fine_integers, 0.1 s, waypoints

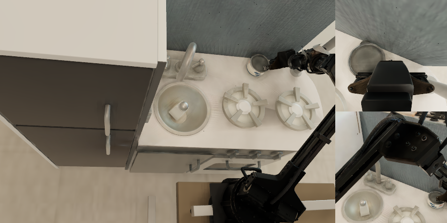R 414 -203 29, 45 8 -89, 36 -93 10, 0. Camera -18 270 701, 35 -19 -92, -2 -98 19
41351,-20279,2866,29784,5992,7410,0

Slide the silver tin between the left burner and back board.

41626,-19258,2940,29753,6185,7393,0
